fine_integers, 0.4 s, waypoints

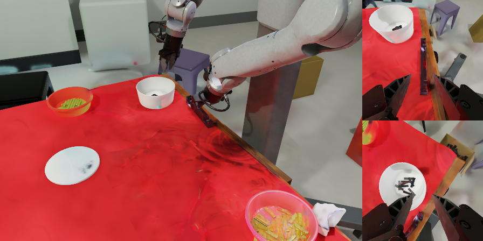R 181 -389 115, 18 -11 -98, -86 -50 -11, 39. L 160 -132 70, -5 -53 -84, -100 9 0, 49. Camera 682 623 683, -39 -70 -59, -87 49 0
18083,-38917,11482,-26957,15783,-3299,3895,15986,-13202,6992,18057,-19746,5247,4901

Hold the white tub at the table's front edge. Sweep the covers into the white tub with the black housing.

done
